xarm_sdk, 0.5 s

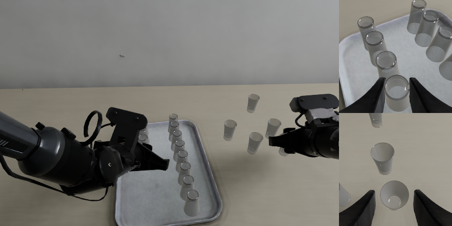R 397 -311 64, 73 -2 -68, -2 -100 0, 43. L 379 51 53, 75 -22 -63, -31 -95 -5, 25. Camera 6 -21 462, 78 1 -63, 0 -100 -2
right.set_servo_cartesian([396.7, -311.4, 63.7, 179.6, -46.9, -0.8])
right.set_gripper_position(363)
left.set_servo_cartesian([378.6, 50.5, 53.1, -175.7, -51.0, -21.6])
left.set_gripper_position(215)

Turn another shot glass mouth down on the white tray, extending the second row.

right.set_servo_cartesian([406.8, -310.5, 49.3, 180.1, -48.2, -1.4])
right.set_gripper_position(262)
left.set_servo_cartesian([380.2, 51.1, 50.0, -174.6, -51.5, -22.3])
left.set_gripper_position(182)
